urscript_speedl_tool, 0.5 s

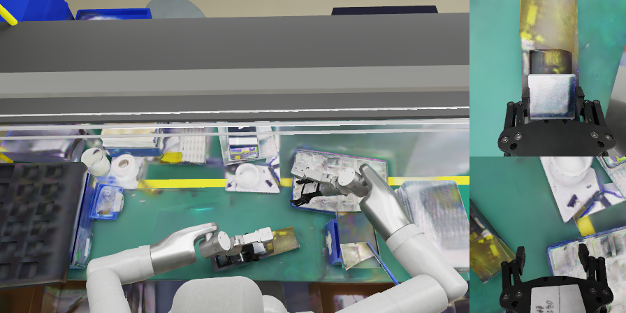R 197 1136 411, -54 82 20, 35 0 94, 69. L 47 1238 239, 52 84 15, 26 0 -96, 56. Camera 1315, -2 90 44, 100 2 0

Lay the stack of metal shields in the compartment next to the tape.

speedl(in_tool([0.000, 0.000, 0.000, 0.00, 0.00, 0.00]), a=5) # right
rq_move(2) # right
speedl(in_tool([0.025, 0.001, 0.052, 0.00, 0.00, 0.00]), a=5) # left
rq_move(103) # left
